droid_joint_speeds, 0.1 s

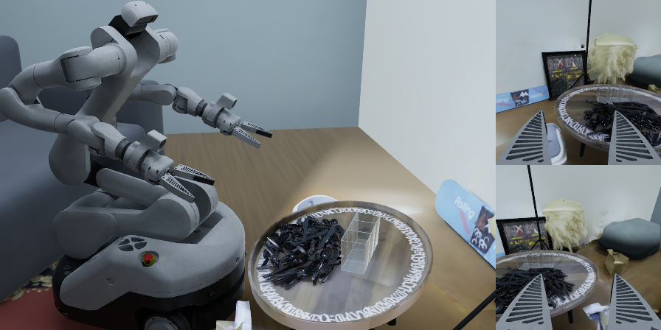R joints -127 3 8 -164 6 -17 5, 343 -259 273, 94 0 -34, 0 -100 -1, 119. L joints 126 -18 -6 -164 5 17 -19, 340 261 266, 93 1 -36, 1 -100 1, 118. Base. Camera 1004 -1596 889, -34 88 -34, 93 36 0

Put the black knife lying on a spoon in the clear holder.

[0.00, 0.00, 0.00, 0.00, 0.00, 0.00, 0.00, 0.01, 0.00, 0.00, 0.00, 0.00, 0.00, 0.00, 0.00, 0.01, 0.033, -0.038, 0.01]
